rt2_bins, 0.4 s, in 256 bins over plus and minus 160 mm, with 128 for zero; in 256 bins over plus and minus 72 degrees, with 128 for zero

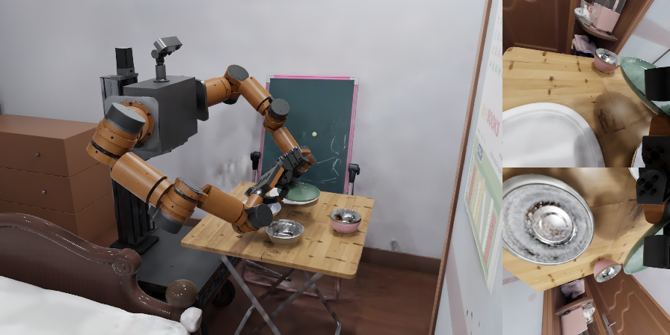R 502 -54 130, 55 37 -75, -52 -55 -65, 0, tips -95 -84 138, -84 -92 129, -43 -75 97, -37 -91 43, -19 -109 35. L 505 54 134, 41 -43 -81, 38 -72 58, 0, tips -99 86 137, -86 94 125, -43 76 98, -37 90 44, -18 109 36. Camera 938 -1678 862, -32 88 -34, 94 34 0

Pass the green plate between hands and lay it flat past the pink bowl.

0 128 128 128 128 128 128 255 127 127 127 128 128 128 128 128 128 128 128 128 128 128 128 128 128 128 128 128 128 211 130 124 132 123 141 145 111 164 162 128 128 128 128 128 128
